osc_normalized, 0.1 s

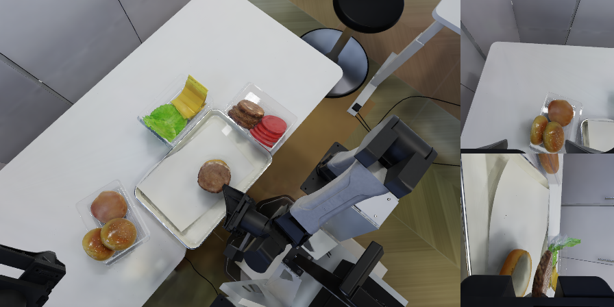R 201 -41 78, 92 15 -36, 36 0 93, 11. L 347 300 297, 72 2 -69, 3 -100 0, 74. Camera 153 5 765, 15 -18 -97, -77 -64 0

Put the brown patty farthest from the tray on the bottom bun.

[0.010, 0.001, -0.034, 0.002, -0.004, 0.003, 0.86, 0.000, 0.000, 0.000, 0.000, 0.000, 0.000, -1.00]
